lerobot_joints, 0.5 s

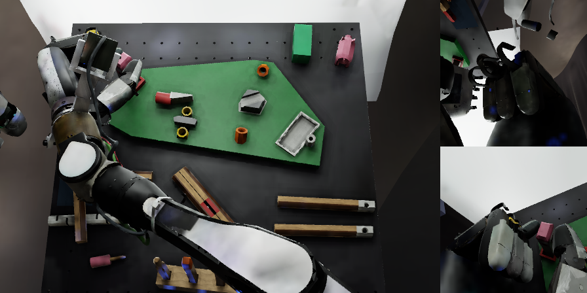R joints -18 -141 127 -88 -33 -52, 610 125 90, 42 -48 -77, -68 -73 8, 20, tips 41 93 65, 42 48 70, 23 74 2, 36 73 -13, 47 71 -29. L joints 2 -59 96 10 60 11, 499 272 129, -1 -77 -64, 55 52 -65, 30, tips 35 -99 76, 32 -42 79, 25 -73 17, 41 -70 5, 56 -67 -8. Camera 153 -24 854, 38 1 -93, -4 -100 -3
{"right_j1.pos": -18.1, "right_j2.pos": -141.3, "right_j3.pos": 127.3, "right_j4.pos": -87.7, "right_j5.pos": -32.5, "right_j6.pos": -52.5, "right_grip.pos": 21, "right_thumb_x.pos": 40.7, "right_thumb_y.pos": 93.4, "right_thumb_z.pos": 65.1, "right_index_x.pos": 42.5, "right_index_y.pos": 47.6, "right_index_z.pos": 70.4, "right_middle_x.pos": 22.7, "right_middle_y.pos": 74.1, "right_middle_z.pos": 1.8, "right_ring_x.pos": 35.9, "right_ring_y.pos": 73.0, "right_ring_z.pos": -13.0, "right_little_x.pos": 47.3, "right_little_y.pos": 70.8, "right_little_z.pos": -28.9, "left_j1.pos": 2.5, "left_j2.pos": -59.0, "left_j3.pos": 95.5, "left_j4.pos": 10.2, "left_j5.pos": 59.7, "left_j6.pos": 10.9, "left_grip.pos": 31, "left_thumb_x.pos": 34.9, "left_thumb_y.pos": -99.2, "left_thumb_z.pos": 76.4, "left_index_x.pos": 32.1, "left_index_y.pos": -42.3, "left_index_z.pos": 78.9, "left_middle_x.pos": 25.5, "left_middle_y.pos": -73.1, "left_middle_z.pos": 16.8, "left_ring_x.pos": 40.8, "left_ring_y.pos": -69.8, "left_ring_z.pos": 4.8, "left_little_x.pos": 56.4, "left_little_y.pos": -66.7, "left_little_z.pos": -7.6}

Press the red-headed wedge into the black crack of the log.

{"right_j1.pos": -17.0, "right_j2.pos": -140.7, "right_j3.pos": 126.0, "right_j4.pos": -86.5, "right_j5.pos": -33.6, "right_j6.pos": -53.8, "right_grip.pos": 28, "right_thumb_x.pos": 40.7, "right_thumb_y.pos": 93.5, "right_thumb_z.pos": 65.1, "right_index_x.pos": 42.5, "right_index_y.pos": 48.1, "right_index_z.pos": 70.1, "right_middle_x.pos": 22.7, "right_middle_y.pos": 74.1, "right_middle_z.pos": 1.8, "right_ring_x.pos": 35.9, "right_ring_y.pos": 73.0, "right_ring_z.pos": -13.0, "right_little_x.pos": 47.3, "right_little_y.pos": 70.8, "right_little_z.pos": -29.0, "left_j1.pos": 2.5, "left_j2.pos": -59.0, "left_j3.pos": 95.5, "left_j4.pos": 10.2, "left_j5.pos": 59.7, "left_j6.pos": 10.9, "left_grip.pos": 37, "left_thumb_x.pos": 34.9, "left_thumb_y.pos": -98.6, "left_thumb_z.pos": 76.2, "left_index_x.pos": 32.1, "left_index_y.pos": -43.1, "left_index_z.pos": 78.6, "left_middle_x.pos": 25.5, "left_middle_y.pos": -73.1, "left_middle_z.pos": 16.8, "left_ring_x.pos": 40.8, "left_ring_y.pos": -69.8, "left_ring_z.pos": 4.8, "left_little_x.pos": 56.4, "left_little_y.pos": -66.7, "left_little_z.pos": -7.6}
